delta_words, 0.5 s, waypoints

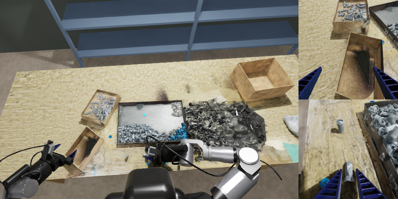R -43 1087 223, -77 64 9, 11 0 99, 29. L -470 972 239, 26 59 76, 95 -2 -31, 103. Camera 1105, -2 88 48, 100 2 0

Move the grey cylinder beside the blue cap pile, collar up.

R left 1 down 6 away 1 cw 1 close 20 L open 1
